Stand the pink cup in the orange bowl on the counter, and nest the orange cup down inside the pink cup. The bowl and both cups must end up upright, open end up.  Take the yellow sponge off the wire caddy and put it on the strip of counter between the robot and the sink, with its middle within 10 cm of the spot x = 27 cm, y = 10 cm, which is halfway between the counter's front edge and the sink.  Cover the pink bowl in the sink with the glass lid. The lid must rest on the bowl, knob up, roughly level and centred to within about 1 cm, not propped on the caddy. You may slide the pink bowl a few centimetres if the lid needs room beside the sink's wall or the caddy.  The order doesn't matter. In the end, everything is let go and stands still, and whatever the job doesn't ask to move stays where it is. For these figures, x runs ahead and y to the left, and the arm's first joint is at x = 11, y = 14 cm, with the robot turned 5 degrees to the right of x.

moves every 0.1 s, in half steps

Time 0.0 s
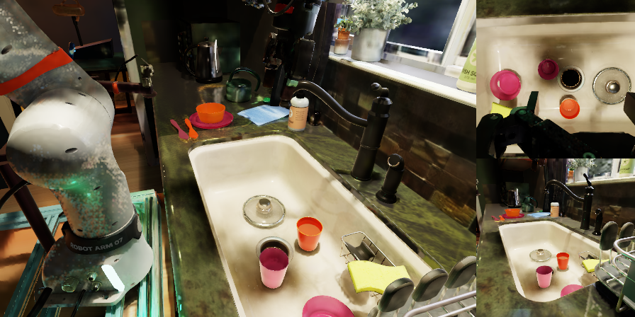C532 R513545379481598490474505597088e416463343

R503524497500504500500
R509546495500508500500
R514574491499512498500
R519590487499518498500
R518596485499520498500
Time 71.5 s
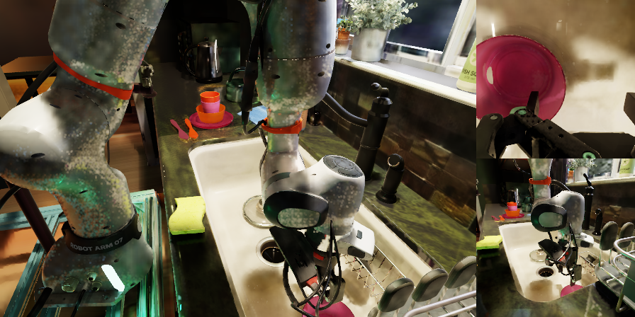C532 R541651346500600500470500595088e491487346

R498496501
R498496501
R497496499
R497496499
R497496499
R497496499
R498496501
R497518499
R497538497
R497560497
R499578496
R503570497
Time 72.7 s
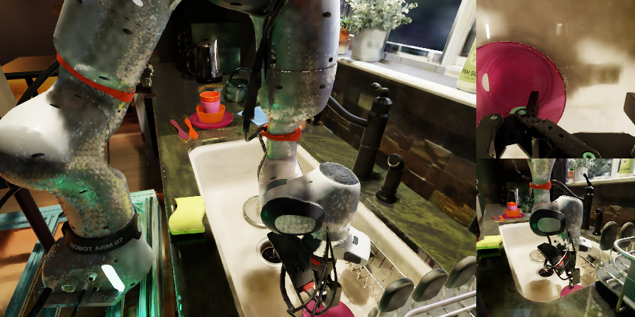C532 R539657346500600500470500595088e494491346

R503566508
R503558516
R504544518
R502532525
R501522527
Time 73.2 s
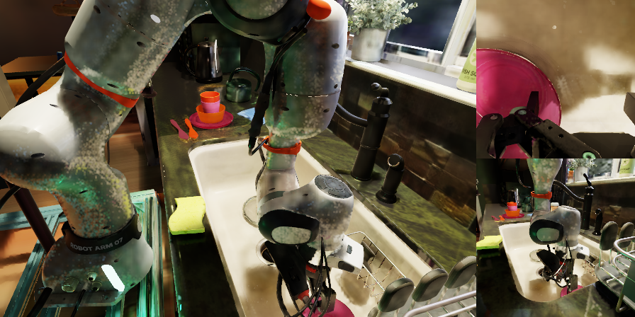C532 R538663347500600501470499595088e498497347

R499516528
R500512525
R500512523
R497512522
R495512523
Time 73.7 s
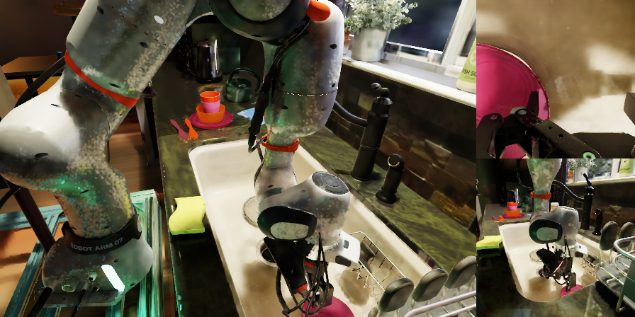C532 R538664351500600501469499595088e498497349

R493512524
R494512519
R495512515
R495510510
R496510508
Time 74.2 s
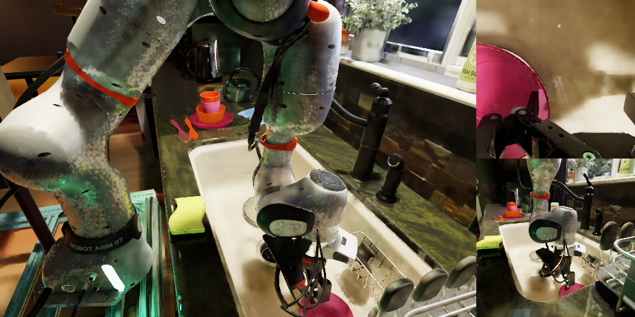C532 R538664354500600501469499595088e499497351

R496510506
R496508501
R499504498
R502500495
R502498495
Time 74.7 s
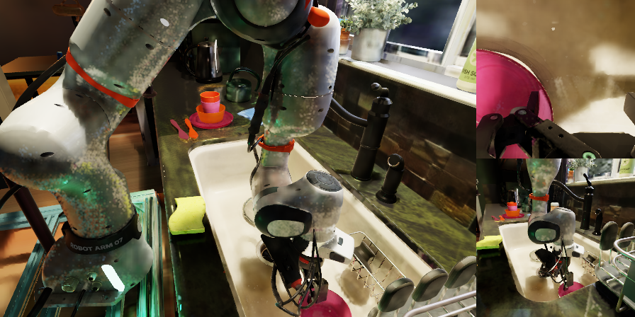C532 R537666354500600500470500595088e499499352

R503498497
R504498499
hold
hold
hold
hold
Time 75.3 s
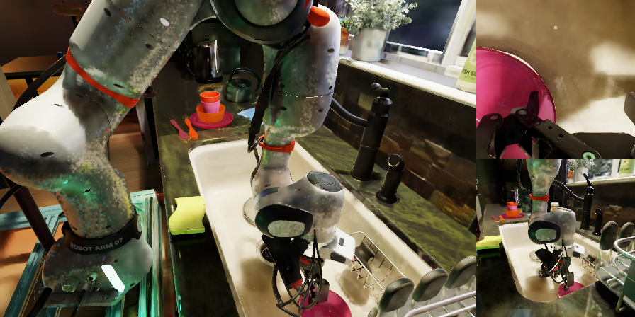C532 R538665354501600500470500596088e498498352

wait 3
R499474498
R501452496
R494410502499502503500
R483372512
R463352539499506504500
R444344564499510504500
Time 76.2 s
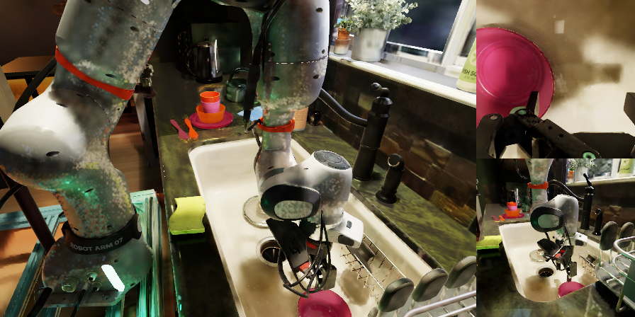C532 R540652356501600499471501596088e490488354

R443382556499510504500
R434392566499512503500
R431396569498514501500
R426398585497516499500
R423396601498516494500
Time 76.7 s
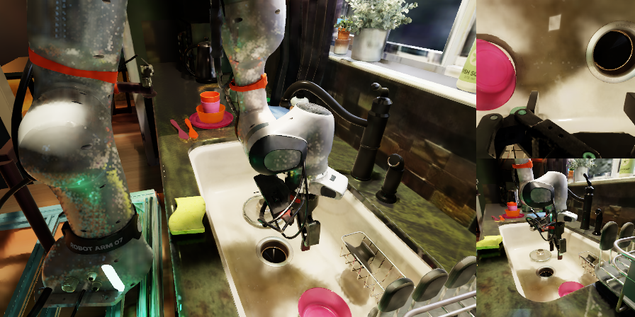C532 R532634371502600497478503597088e472474361

R425418601497516491500
R429442593498514488500
R433462581498514488500
R452478551499512492500
R465496551501512491500
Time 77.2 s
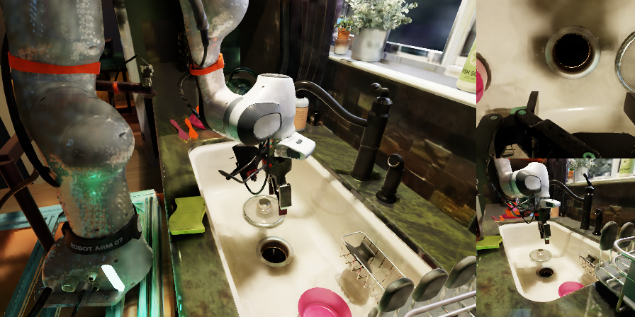C532 R522625390509599495485506599088e458468363

R474508558502512489500
R476520570504510486500
R479522556502508489500
R484536557503508490500
R492546560505508490500e521534571
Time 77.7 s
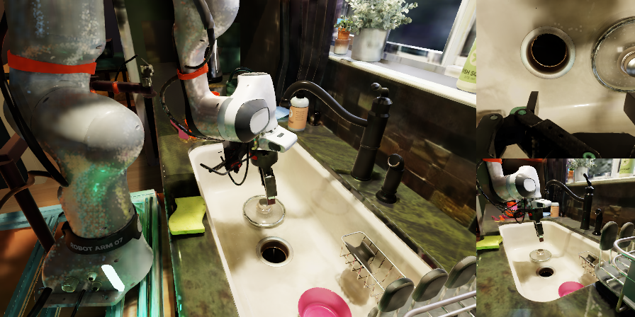C532 R518627402516599497492504600088e457470370

R497554569505508490500
R502546554504506492500
R505554557504508492500
R507558563504508492500
R507562568506508492500
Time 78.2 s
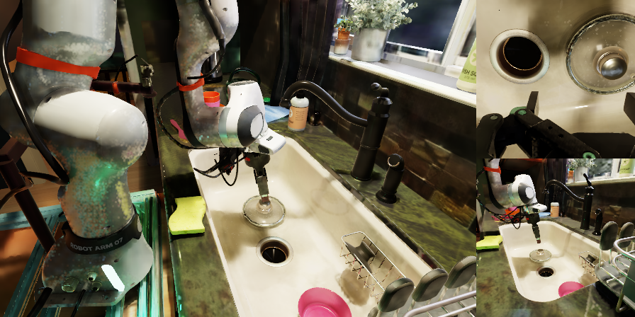C532 R516634414520598500496500600088e459475381

R507554555504506492500
R508552548504508494500
R512548540502508495500
R511542536503506497500
R509538533503506497500
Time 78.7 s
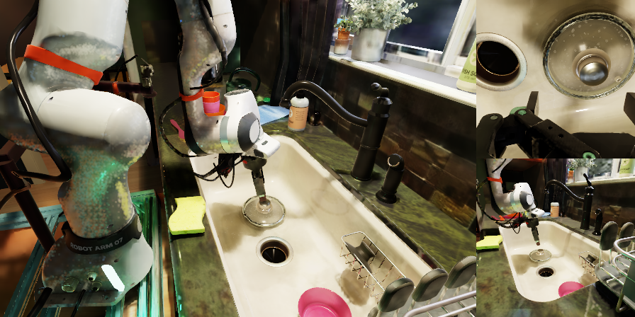C532 R516641422524597502499498600088e459483392

R504534530503506497500
R503528520
R502526516
R501524515502504499500
R503524516
